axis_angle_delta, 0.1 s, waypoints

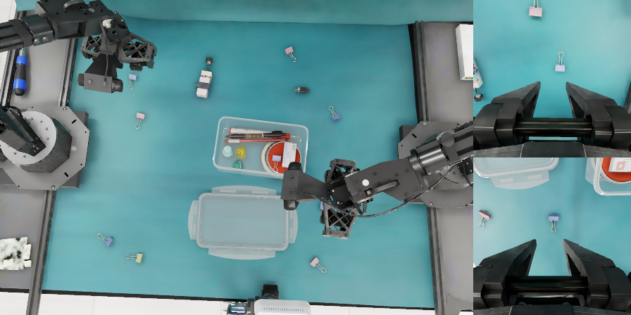R -112 -195 87, 0 0 -100, 99 -11 0, 37. L 188 273 91, 1 0 -100, 12 99 0, 36. Camera -237 -1 969, 24 1 -97, 4 -100 0

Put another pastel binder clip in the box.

right position: 0.3 0.0 -1.1; rotation: -0.71 -0.56 0.42 0.4; gripper: 3.7
left position: 0.2 0.7 -1.5; rotation: 0.63 0.61 0.49 1.3; gripper: 3.7
